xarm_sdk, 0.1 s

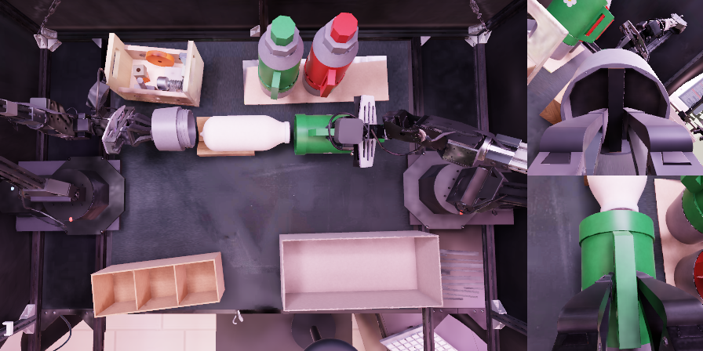R 137 -158 119, 14 64 -76, 98 1 19, 15. L 148 243 113, 0 -100 0, -72 0 70, 13. Camera -13 -3 857, 7 0 -100, -2 -100 0
right.set_servo_cartesian([136.6, -157.9, 118.9, 166.1, -38.8, 99.4])
right.set_gripper_position(217)
left.set_servo_cartesian([148.5, 242.7, 113.2, 90.1, -45.7, -0.2])
left.set_gripper_position(187)

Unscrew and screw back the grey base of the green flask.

right.set_servo_cartesian([140.3, -137.5, 120.7, 163.9, -39.8, 100.9])
right.set_gripper_position(0)
left.set_servo_cartesian([149.9, 232.0, 112.8, 89.4, -46.1, -1.3])
left.set_gripper_position(0)
